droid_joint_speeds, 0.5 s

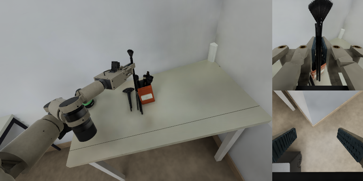R joints 117 -88 68 83 -11 -59 -154, 449 -434 -202, 41 -2 -91, -1 -100 2, 76. L joints -6 64 -16 -125 -2 102 -80, 659 348 298, 94 5 -32, 7 -100 4, 11. Base. Head 32 50. Camera 297 22 624, 51 49 -70, 47 -84 -25

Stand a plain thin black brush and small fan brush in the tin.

[0.00, 0.00, 0.00, 0.00, 0.00, 0.00, 0.00, 0.00, 0.28, -0.44, 0.22, 0.23, 0.77, -0.98, -0.18, 1.00, 0.000, 0.000, 0.013, 0.00, 0.00]
